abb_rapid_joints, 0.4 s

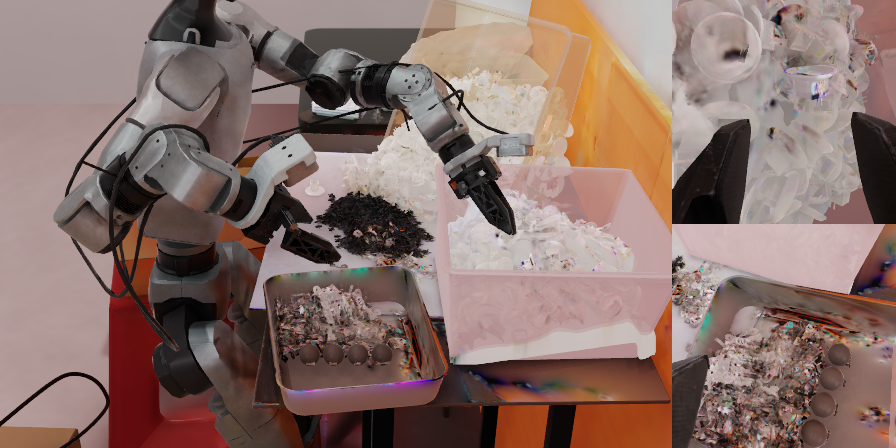R joints 28 -38 -71 -46 35 69 68, 160 -280 172, 74 33 -58, 37 -93 -6, 82. L joints -84 -9 -23 61 -69 44 25, 401 -151 112, 52 -53 -67, -34 -85 41, 43. Camera 189 -1215 698, -1 88 -48, 100 1 0
T_ROB_R: MoveAbsJ [28.1,-38.3,-70.7,-46.2,35.1,68.9,68.0], vmax, fine, tool0;
T_ROB_R: g_MoveTo 82.2;
T_ROB_L: MoveAbsJ [-84.4,-8.5,-23.2,60.7,-69.1,44.3,24.8], vmax, fine, tool0;
T_ROB_L: g_MoveTo 42.5;

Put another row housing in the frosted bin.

T_ROB_L: MoveAbsJ [-76.6,1.8,-19.4,27.5,-77.9,61.6,40.3], vmax, fine, tool0;
T_ROB_L: g_MoveTo 43.3;
